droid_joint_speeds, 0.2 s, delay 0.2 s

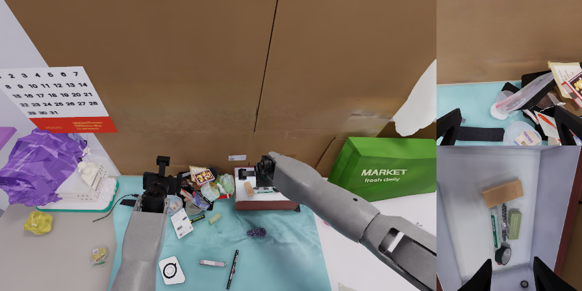R joints -36 -27 61 70 33 -35 54, 637 -118 150, 29 0 -96, 96 2 29, 39. L joints -6 8 -1 -99 -1 41 -1, 594 271 246, 79 8 -61, -2 -99 -15, 89. Torso joints -75. Base. Camera 158 60 968, 63 1 -77, 1 -100 -1

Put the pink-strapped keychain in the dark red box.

[-0.01, -0.09, -0.03, 0.34, 0.00, -0.29, 0.16, 0.56, 0.00, 0.00, 0.00, 0.00, 0.00, 0.00, 0.00, 0.00, 0.000, 0.000, 0.000, 0.00]
